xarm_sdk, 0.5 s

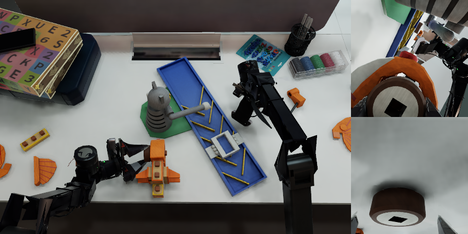R 548 -265 31, 33 -27 -90, 63 78 0, 73. L 328 115 83, 46 -85 -27, 50 0 87, 51. Camera 5 1 938, 47 2 -88, 0 -100 -2
right.set_servo_cartesian([547.9, -264.7, 31.5, 179.9, 25.4, 140.8])
right.set_gripper_position(708)
left.set_servo_cartesian([327.5, 114.6, 82.5, 107.2, 25.1, 36.2])
left.set_gripper_position(496)

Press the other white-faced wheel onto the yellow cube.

right.set_servo_cartesian([550.9, -266.3, 20.8, 180.0, 25.2, 140.8])
right.set_gripper_position(718)
left.set_gripper_position(98)
